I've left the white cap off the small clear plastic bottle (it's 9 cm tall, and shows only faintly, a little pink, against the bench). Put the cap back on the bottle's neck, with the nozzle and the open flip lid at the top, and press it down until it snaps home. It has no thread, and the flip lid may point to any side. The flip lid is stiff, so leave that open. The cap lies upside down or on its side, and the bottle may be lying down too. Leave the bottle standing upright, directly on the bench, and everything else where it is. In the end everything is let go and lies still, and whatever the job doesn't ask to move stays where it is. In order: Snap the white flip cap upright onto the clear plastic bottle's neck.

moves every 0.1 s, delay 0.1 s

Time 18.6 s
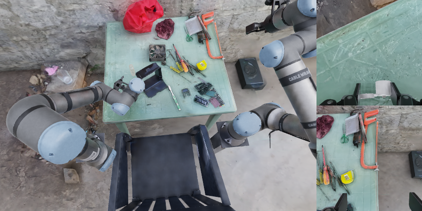C567 R611670414493587549600503509087 L441763375470594514541499591046

L513456577484493443490
L513455578484493442490
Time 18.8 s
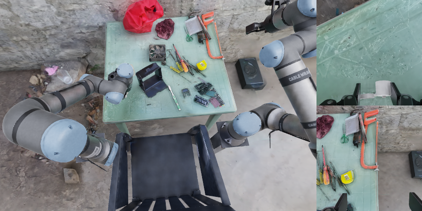C567 R611670414493587549600503509087 L443758383493600505538498593046

L512454580484493441490
L512454581484492440490
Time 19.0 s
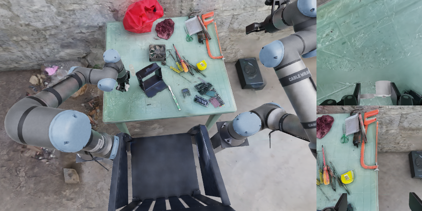C567 R611670414493587549600503509087 L445754390510599499535498594046

L511455581484492441490
L510457580484491442490
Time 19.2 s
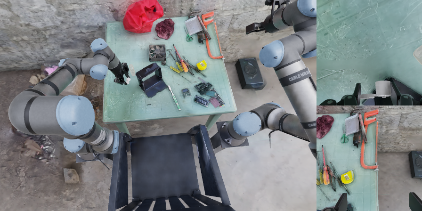C567 R611670414493587549600503509087 L447749399534594491532498595046

L507466570486492450490
L505476560488493458490
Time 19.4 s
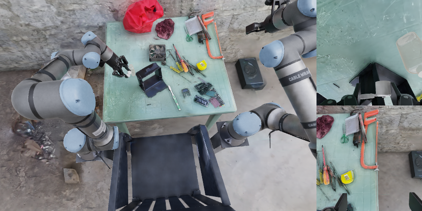C567 R611670414493587549600503509087 L449744408556582485529498596046

L502487543492495471490
L500496528495496481490
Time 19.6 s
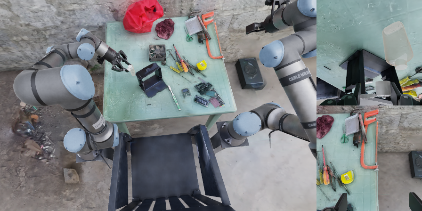C567 R611670414493587549600503509087 L450741417573566482525499597046

L499500517497498489490
L499502509499499494490
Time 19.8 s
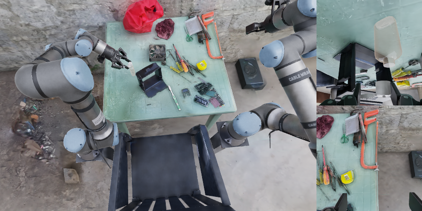C567 R611670414493587549600503509087 L450740420577561481524500597046

L499501505
L499501503
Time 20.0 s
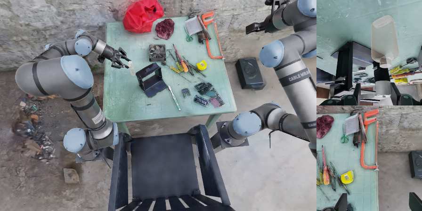C567 R611670414493587549600503509087 L450741421579559481524500597046

hold
hold
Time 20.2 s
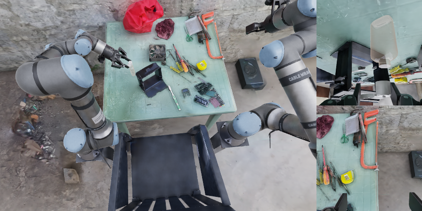C567 R611670414493587549600503509087 L450741421579559481524500597046

hold
hold
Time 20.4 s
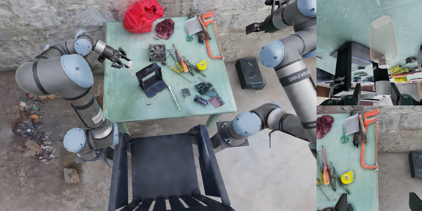C567 R611670414493587549600503509087 L450741421579558481523499597046

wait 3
L500501501
L499502503
L498505503501500501490
L498507503
L498509502
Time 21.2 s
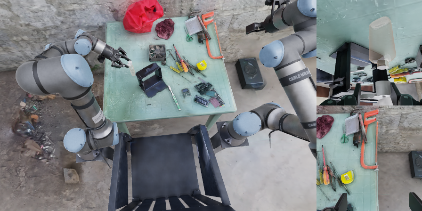C567 R611670414493587549600503509087 L450741422579558481523499597046

L499511501
L499513500
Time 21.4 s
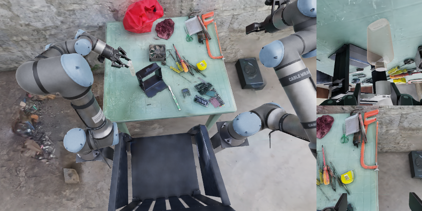C567 R611670414493587549600503509087 L450742422579559482523499597046

L500513499
L500514499
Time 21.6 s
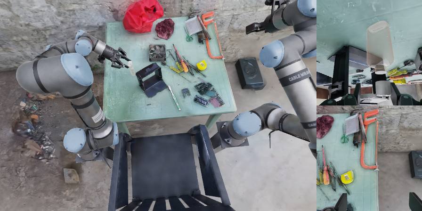C567 R611670414493587549600503509087 L450743423579559482523498597046

L500514498
L500513498
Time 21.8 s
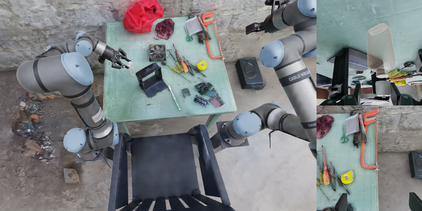C567 R611670414493587549600503509087 L450745423579559482523498597046

L500513498
L500512498
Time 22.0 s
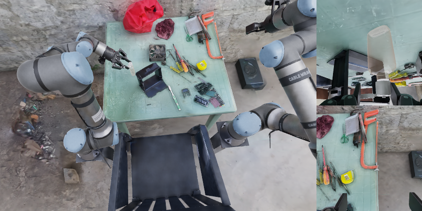C567 R611670414493587549600503509087 L450746423579559482523498597046

L500511499
L500508499
